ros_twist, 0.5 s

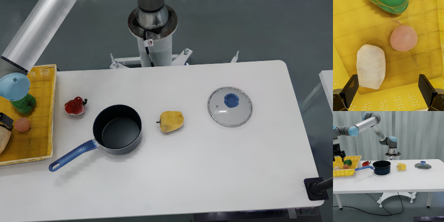R 766 -175 113, -1 0 -100, -34 94 0, 88. Camera 829 523 992, -39 -22 -90, -46 89 -2

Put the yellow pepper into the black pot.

twist: {linear: {x: -0.055, y: 0.085, z: 0.082}, angular: {x: 0.01, y: -0.01, z: 0.29}}
gripper: {position: 0.088}
